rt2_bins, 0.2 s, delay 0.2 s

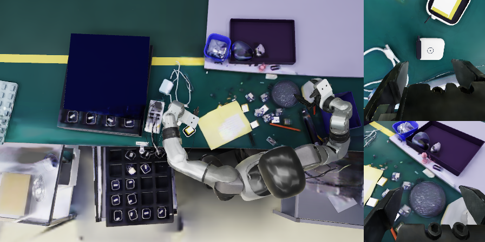R 236 -277 162, 74 31 -60, 37 -93 -3, 81. L 307 215 40, -1 1 -100, -69 73 1, 61. Camera 70 269 1400, 16 -5 -99, -32 -95 0

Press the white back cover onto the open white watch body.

0 128 128 128 128 128 128 0 123 127 125 129 130 126 68
